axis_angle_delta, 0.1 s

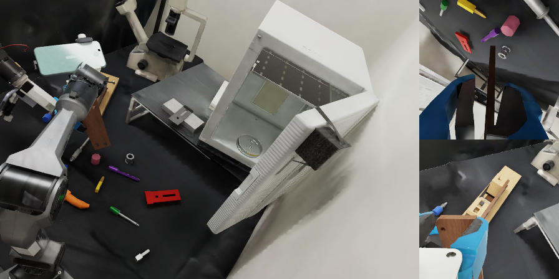R 360 5 253, 55 54 -64, 82 -51 27, 61. L 330 -34 150, 33 -77 -55, 59 62 -52, 32. Camera -174 -509 867, 74 13 -66, 47 -80 37

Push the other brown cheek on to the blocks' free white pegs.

right gripper: 4.6
left position: 0.3 -0.5 -0.8; rotation: 0.60 -0.08 0.80 0.5; gripper: 3.3
